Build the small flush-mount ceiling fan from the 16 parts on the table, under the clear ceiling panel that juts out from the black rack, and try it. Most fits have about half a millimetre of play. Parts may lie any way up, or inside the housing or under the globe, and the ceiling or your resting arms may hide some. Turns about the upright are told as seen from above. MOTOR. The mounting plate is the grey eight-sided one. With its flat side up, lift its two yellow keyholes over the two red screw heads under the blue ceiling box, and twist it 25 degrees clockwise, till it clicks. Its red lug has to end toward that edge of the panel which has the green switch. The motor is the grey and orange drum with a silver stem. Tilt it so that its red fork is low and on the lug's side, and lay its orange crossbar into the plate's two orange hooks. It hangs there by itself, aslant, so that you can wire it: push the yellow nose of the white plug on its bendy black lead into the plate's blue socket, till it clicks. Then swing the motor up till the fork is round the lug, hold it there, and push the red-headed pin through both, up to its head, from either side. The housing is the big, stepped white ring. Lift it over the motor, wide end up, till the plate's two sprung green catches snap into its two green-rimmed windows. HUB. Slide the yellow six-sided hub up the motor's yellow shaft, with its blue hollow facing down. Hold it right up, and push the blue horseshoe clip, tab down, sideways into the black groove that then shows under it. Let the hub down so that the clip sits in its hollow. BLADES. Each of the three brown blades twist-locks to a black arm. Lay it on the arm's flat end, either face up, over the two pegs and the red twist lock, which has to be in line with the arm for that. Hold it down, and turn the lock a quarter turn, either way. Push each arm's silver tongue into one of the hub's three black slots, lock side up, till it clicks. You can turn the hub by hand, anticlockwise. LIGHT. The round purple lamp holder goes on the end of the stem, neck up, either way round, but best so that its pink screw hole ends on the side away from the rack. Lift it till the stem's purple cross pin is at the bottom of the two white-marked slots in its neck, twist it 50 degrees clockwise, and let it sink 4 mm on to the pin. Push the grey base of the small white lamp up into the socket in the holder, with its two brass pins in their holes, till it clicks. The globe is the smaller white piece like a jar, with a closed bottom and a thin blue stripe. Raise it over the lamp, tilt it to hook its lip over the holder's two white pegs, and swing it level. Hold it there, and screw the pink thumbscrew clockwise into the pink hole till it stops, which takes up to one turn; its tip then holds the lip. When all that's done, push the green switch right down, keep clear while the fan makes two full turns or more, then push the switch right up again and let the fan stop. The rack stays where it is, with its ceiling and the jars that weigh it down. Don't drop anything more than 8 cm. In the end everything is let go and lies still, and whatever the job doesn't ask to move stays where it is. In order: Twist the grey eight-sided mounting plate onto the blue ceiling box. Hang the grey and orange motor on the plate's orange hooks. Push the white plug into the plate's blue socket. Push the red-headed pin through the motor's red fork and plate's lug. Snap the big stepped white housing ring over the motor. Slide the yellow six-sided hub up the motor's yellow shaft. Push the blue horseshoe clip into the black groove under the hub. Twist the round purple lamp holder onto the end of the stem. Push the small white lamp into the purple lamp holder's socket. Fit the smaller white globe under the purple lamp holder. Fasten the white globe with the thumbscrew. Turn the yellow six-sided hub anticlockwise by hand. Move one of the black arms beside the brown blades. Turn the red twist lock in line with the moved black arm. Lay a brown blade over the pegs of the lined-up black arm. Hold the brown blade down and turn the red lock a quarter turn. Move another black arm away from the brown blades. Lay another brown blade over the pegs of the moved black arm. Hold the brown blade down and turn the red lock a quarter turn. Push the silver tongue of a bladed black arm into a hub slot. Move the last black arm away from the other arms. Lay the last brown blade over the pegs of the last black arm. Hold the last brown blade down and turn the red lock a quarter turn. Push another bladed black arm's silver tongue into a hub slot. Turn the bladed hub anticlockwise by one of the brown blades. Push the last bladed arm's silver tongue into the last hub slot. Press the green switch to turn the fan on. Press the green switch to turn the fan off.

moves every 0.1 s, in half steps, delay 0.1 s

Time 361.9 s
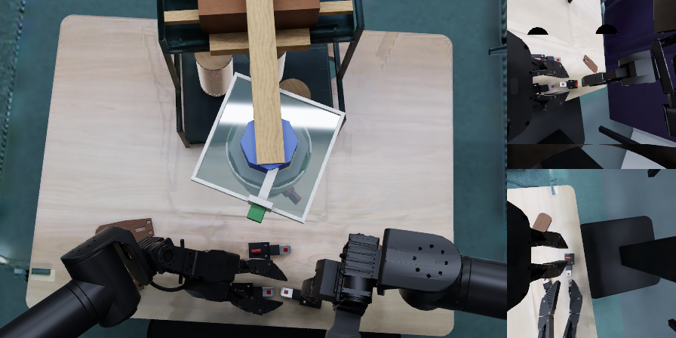C579 R534786248496599486402499521033e619695237 L516787251578561484480500402037e409708215

hold
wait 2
L512516497
L522530495
L526530495
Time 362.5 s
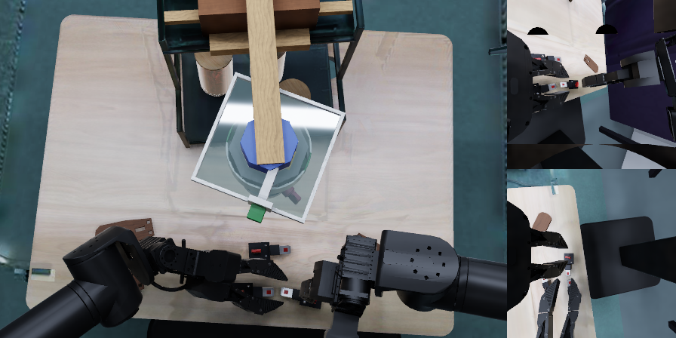C579 R534786248496599486402499520033e619695237 L517789251578561484480499402037e410709216

L520524497
L516518499502502498500
L514514497
L512512499
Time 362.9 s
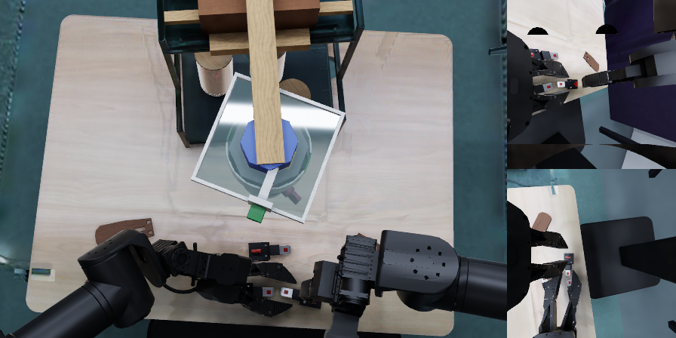C579 R534786248496599486402499520033e619695238 L521794250578560483479500402037e415713216

L510508500
L508504500
L506504500
L510504500
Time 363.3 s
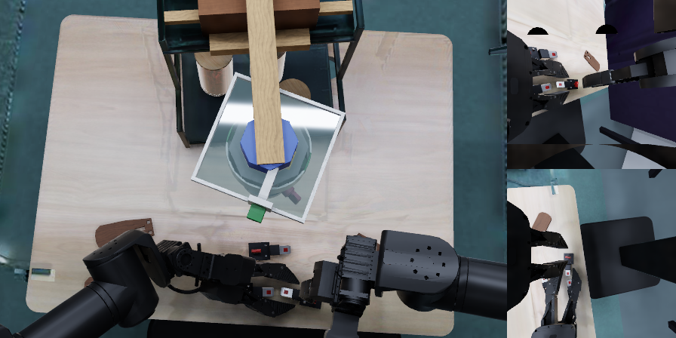C579 R534786248496599486402499520033e619695238 L522796250578560483479500402037e417714217

L512504499
L512504499
L506502500
L504500500500500500482
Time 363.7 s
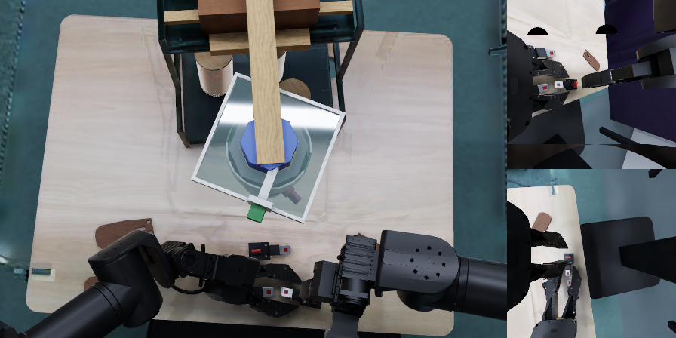C579 R534786248496599486402499520033e619695238 L524797250578560483479500402037e418714217

L502500500500500500482
L502498500500500498487
L502500500500500500495
hold
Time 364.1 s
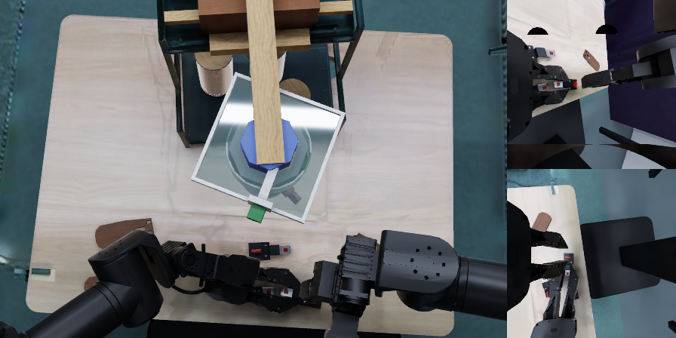C579 R534786248496599486402499520033e619695238 L524797250578560483479500402020e418715217

hold
hold
L502500500502500500488
L500500500502500500488
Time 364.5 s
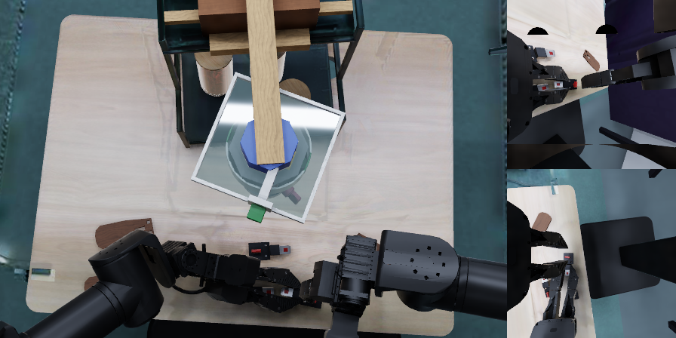C579 R534786248496599486402499520033e619695238 L524797250578560483479500402020e418715217

L500500498500500500489
hold
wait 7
R494518500498512500489
R490534500498522498489
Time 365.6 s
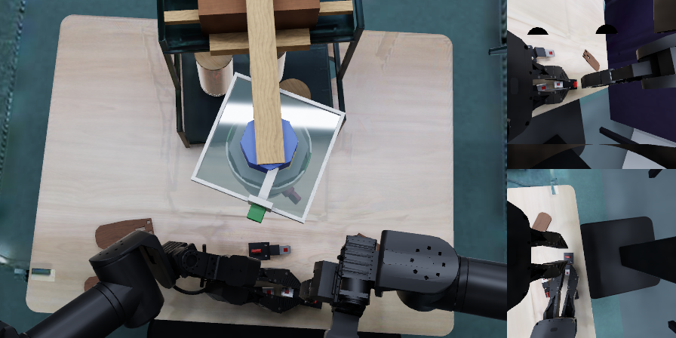C579 R534786248496599486402499521032e618695237 L524797250578560483479500402020e418715217

R490534496496520498491
R492528496498512500493
R494524502500508500500
R496522500500506500500
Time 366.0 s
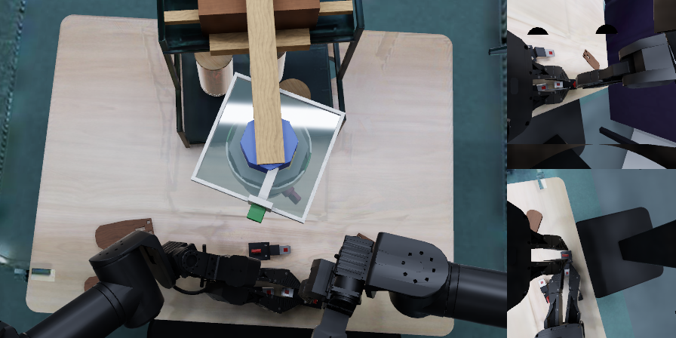C579 R532792248495599485405500532021e616698236 L524797250578560483479500402020e418715217

R498518500
R500518500
R500516500
R500510500500500500489
